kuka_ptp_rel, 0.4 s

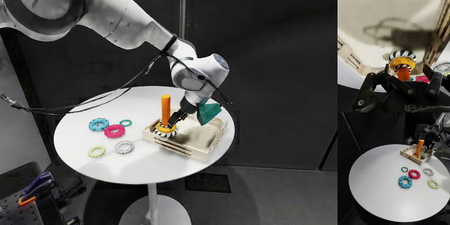R joints 3 52 -16 -78 47 111 -128, 698 8 78, -6 50 -86, -99 -11 1, 88. Camera 189 -478 520, 61 63 -48, 72 -69 0

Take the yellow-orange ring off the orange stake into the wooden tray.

PTP_REL {A1 -0.04, A2 1.81, A3 0.69, A4 0.41, A5 0.45, A6 1.39, A7 -0.50}
